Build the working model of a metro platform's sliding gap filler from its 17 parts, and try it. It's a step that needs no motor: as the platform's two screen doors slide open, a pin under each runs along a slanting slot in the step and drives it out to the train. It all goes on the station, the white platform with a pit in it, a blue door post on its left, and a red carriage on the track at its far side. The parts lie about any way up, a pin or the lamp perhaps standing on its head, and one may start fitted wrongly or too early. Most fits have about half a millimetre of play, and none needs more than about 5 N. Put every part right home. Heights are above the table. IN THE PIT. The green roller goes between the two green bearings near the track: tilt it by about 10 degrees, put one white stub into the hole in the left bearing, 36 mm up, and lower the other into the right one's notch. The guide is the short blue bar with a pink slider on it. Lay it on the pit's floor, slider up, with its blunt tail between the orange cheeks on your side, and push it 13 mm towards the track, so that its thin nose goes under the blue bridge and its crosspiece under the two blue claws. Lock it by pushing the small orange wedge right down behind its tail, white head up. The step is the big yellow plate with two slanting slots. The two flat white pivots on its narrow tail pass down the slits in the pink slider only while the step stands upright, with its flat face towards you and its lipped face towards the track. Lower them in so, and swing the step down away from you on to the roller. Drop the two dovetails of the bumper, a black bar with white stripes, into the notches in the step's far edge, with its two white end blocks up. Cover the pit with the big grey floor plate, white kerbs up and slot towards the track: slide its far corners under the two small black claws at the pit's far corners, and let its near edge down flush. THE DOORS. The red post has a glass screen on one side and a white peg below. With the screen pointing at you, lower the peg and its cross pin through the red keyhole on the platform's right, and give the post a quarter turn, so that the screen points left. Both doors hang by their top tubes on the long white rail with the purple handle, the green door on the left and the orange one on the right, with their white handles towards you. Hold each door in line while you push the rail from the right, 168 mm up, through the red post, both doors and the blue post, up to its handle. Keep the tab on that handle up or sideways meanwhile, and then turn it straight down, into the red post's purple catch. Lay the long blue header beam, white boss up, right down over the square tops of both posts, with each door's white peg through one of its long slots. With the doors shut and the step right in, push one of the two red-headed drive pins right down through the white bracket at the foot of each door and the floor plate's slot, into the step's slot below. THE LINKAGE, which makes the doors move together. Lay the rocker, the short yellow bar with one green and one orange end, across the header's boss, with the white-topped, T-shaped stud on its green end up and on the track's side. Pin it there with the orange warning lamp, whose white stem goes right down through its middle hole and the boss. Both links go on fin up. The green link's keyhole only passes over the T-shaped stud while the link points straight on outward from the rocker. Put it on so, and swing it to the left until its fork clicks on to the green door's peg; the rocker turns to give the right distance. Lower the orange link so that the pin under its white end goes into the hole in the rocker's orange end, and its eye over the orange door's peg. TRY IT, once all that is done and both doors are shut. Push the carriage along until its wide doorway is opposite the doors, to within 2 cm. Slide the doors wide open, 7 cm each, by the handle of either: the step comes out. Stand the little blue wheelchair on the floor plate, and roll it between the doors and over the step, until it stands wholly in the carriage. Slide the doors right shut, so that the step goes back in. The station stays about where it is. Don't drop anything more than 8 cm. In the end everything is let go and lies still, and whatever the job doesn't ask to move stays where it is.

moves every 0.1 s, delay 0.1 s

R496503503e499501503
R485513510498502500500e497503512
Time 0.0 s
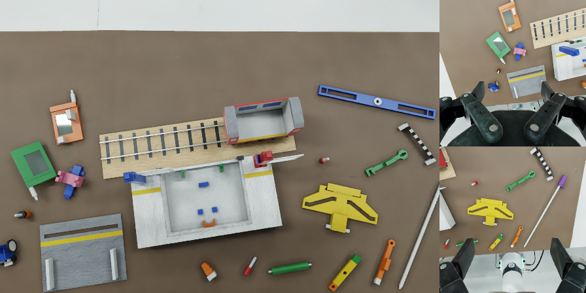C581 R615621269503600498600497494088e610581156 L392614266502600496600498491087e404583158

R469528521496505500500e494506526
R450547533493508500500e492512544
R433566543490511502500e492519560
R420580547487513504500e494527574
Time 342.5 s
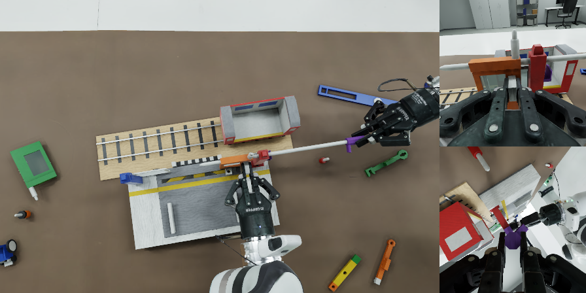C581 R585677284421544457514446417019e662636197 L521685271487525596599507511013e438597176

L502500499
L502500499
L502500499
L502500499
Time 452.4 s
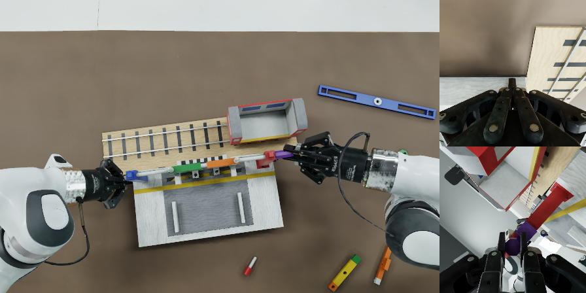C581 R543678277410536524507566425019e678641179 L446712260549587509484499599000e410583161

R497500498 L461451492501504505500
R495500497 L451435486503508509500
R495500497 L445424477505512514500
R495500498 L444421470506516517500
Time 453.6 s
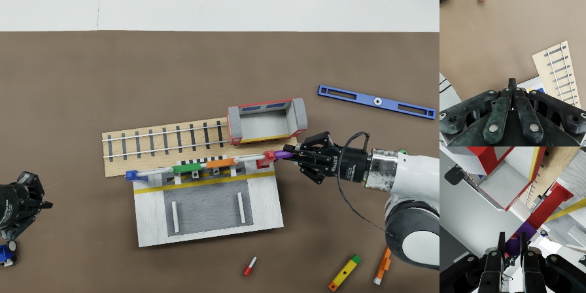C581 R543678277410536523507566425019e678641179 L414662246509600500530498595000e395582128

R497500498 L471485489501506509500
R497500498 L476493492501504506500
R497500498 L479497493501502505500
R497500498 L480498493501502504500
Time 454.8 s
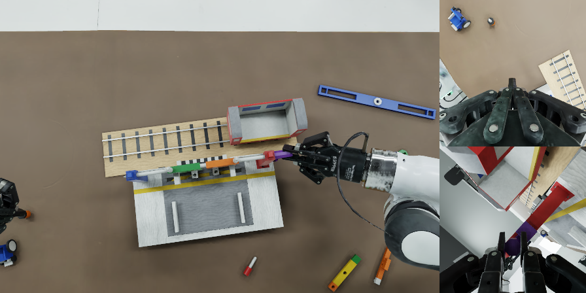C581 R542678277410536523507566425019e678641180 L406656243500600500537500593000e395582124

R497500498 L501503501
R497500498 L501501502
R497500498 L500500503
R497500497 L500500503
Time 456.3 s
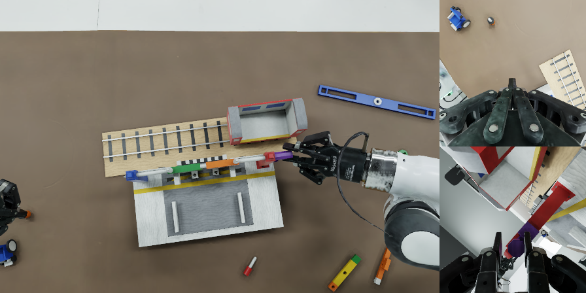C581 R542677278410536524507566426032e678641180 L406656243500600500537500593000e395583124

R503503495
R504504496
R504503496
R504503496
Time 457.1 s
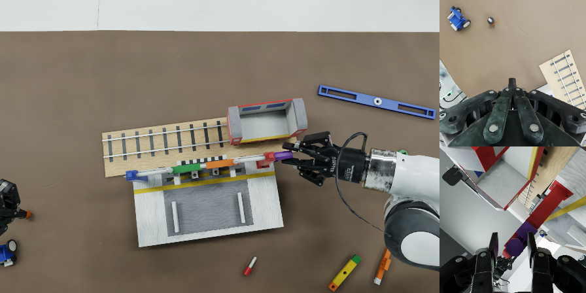C581 R542678277410537523508565425036e678640180 L406656243500600500537500593000e395583124

R500499497
R499499497
R498499498
hold
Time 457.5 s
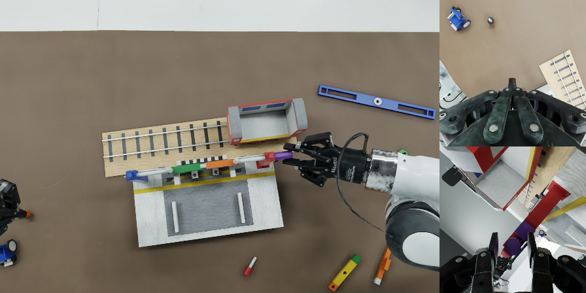C581 R542678276410538522508565425036e678640179 L406656243500600500537500593000e395583124

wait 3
R509495499
R517490496
R532484495499501500500
R543480494498501499500
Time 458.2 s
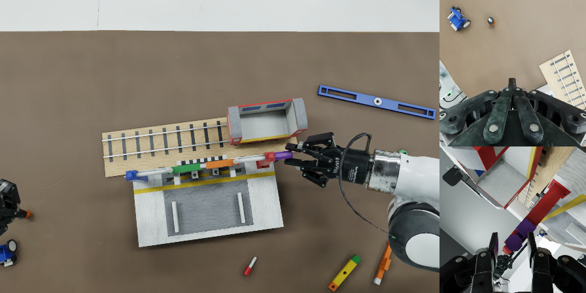C581 R544677276410537523508565425036e679639177 L406657243500600500537500593000e395583124

R555491506492503496500
R562504517487504493500
R568517531482507490524
R570524542480508487524
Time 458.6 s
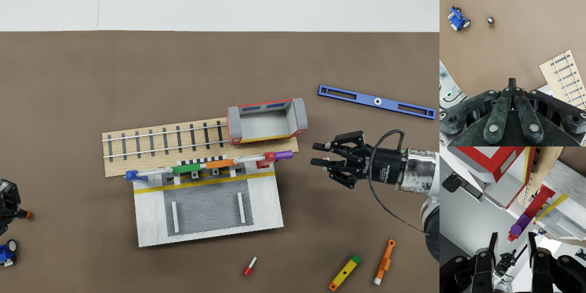C581 R563675277412543522508557418038e682636167 L406657243500600500537500593000e395583124

R572527548479510485523
R573530551478511483509
R574530552478512482500
R573530553478512482500
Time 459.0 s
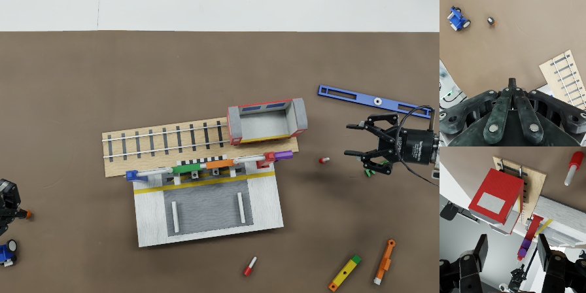C581 R583681287419555520505540409060e680630166 L406657243500600500537500593000e395583124

R572529554479513482500
R573528554480514483500
R573527554481514483500
R574527553481515483500
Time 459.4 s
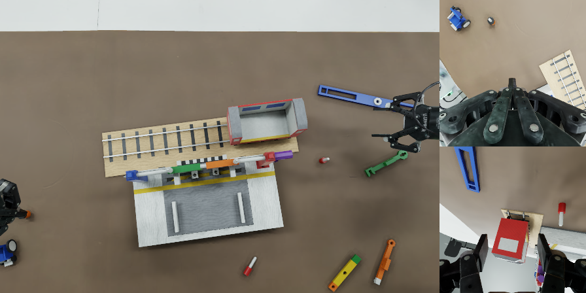C581 R604689300432571516498520402060e673622173 L406657243500600500537500593000e395583124

R570526549483514484500
R566525546485514485500
R548528538488511487500
R534533531491509489500
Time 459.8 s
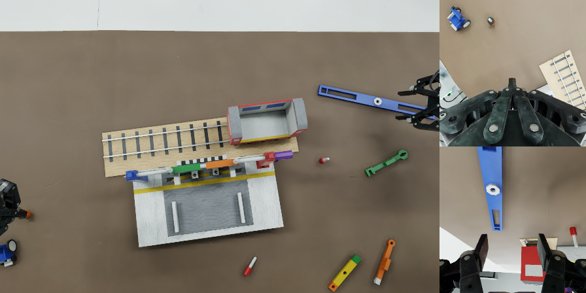C581 R624694312443581513485505401060e665621184 L406657243500600500537500593000e395583124

R516537522493505491500
R504538515496503493500
R500532511497501495500
R501525510498501497500
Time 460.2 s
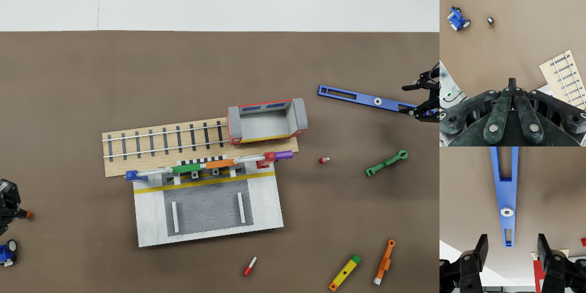C581 R628700316449585511480501402060e661623190 L406657243500600500537500593000e395583124

R503521510
R505519510
R505518510
R505518511
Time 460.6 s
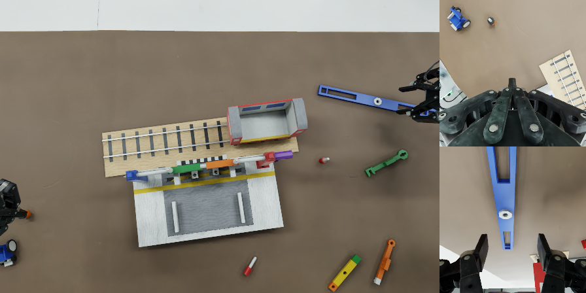C581 R628701316450586510480500402060e661624191 L406657243500600500537500593000e395583124

R503517510
R501513509
R500508506
R500502503
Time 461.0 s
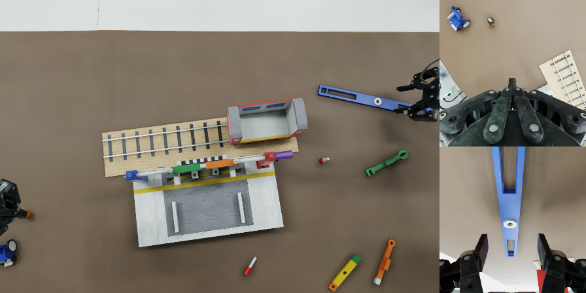C581 R628706319451586510480500402060e661627193 L406657243500600500537500593000e395583124

R501497500
R502495498
R501495497
R500496496
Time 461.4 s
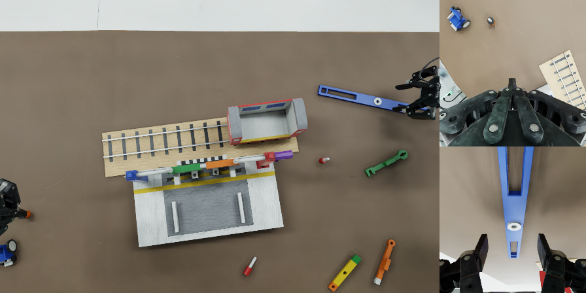C581 R629707320450586511479500402060e661628194 L406656243500600500537500593000e395583124

R499497496
R500497496
R500497496
R500498496
R500499495
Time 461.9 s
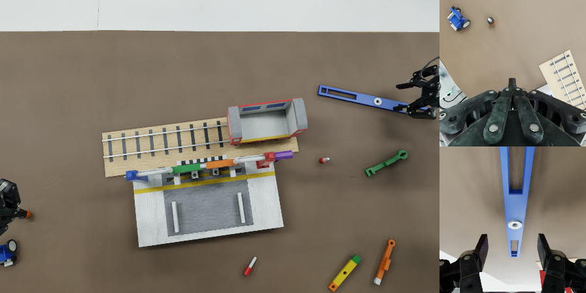C581 R629706320451586511479500402060e661628194 L406656243500600500537500593000e395583124

R500501495
R500502496
R501502496
R502501497
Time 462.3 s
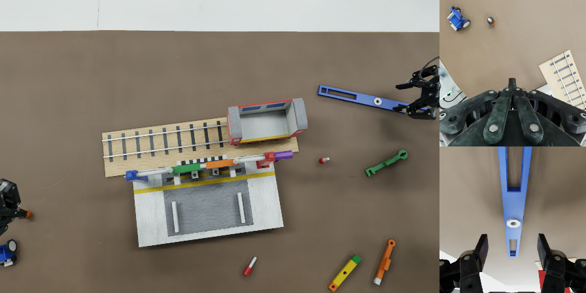C581 R628705319451587510480500402060e661627194 L406656243500600500537500593000e395583124

R502501498
hold
hold
hold
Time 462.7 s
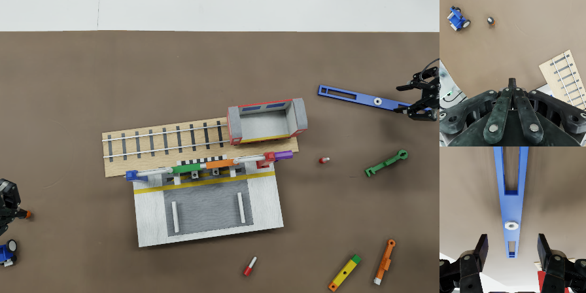C581 R629706318451587510480500402060e661627194 L406656243500600500537500593000e395583124

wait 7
R492510504
R485521506501500501500
R482528507
R480533508
R484529509
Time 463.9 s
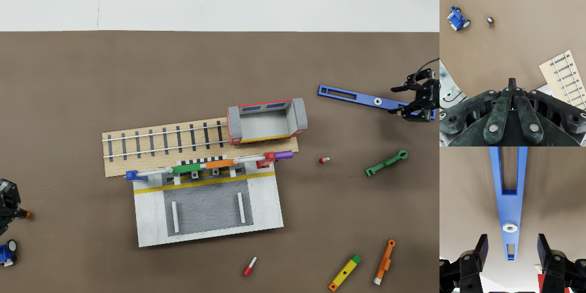C581 R625710318452587510480500402060e660628194 L406657243500600500537500593000e395583124

R487525509
R492518509
R496513508
R499510508
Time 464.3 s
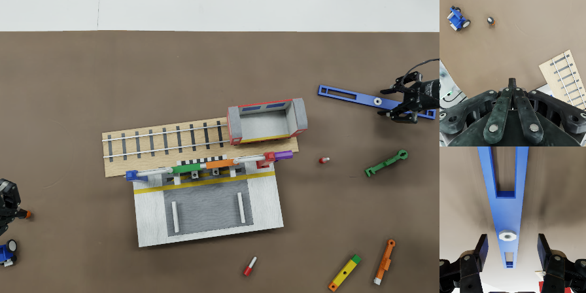C581 R622715319451587510480500402060e660629196 L406657243500600500537500593000e395583124

R500508508
R500508508
R499508508
R499507507
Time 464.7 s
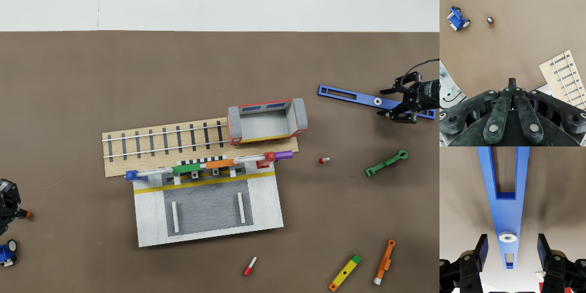C581 R622715319452587510480500402060e660629196 L406657243500600500537500593000e395583124

R499505507
R499502506
R499499505
R499497502
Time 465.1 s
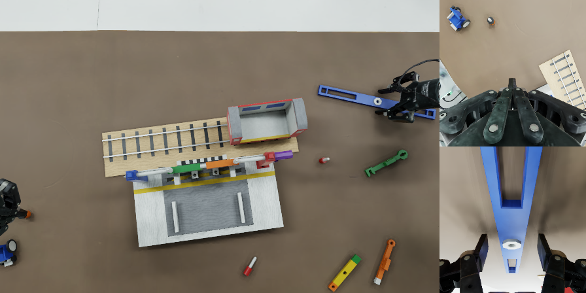C581 R622718320451586511479500402060e660632197 L406657243500600500537500593000e395583124

R499496500
R499497498
R500498497
R500499496
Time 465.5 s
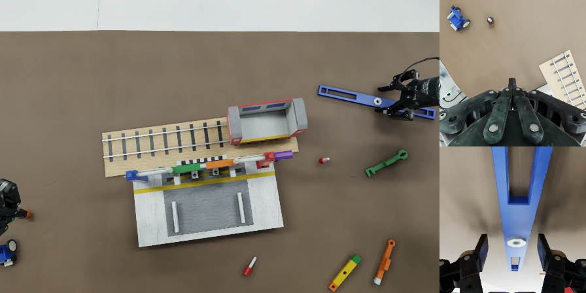C581 R622717322450586512479501402060e660632197 L406657243500600500537500593000e395583124

R501500496
R501500496
R501500497
R501499498
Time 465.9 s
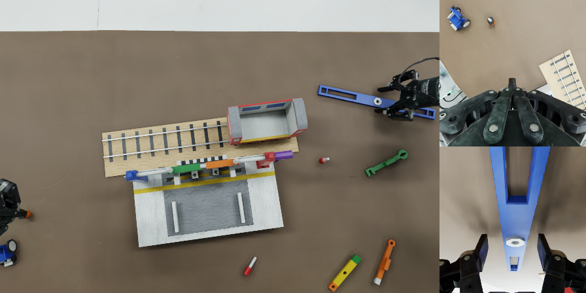C581 R621717321450586511480501402060e660632197 L406657243500600500537500593000e395583124

R501499498
R501499498
R501499498
R501499498
R501499498
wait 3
R500500499500500499460
R500500499500500499460
R500500499500500499460
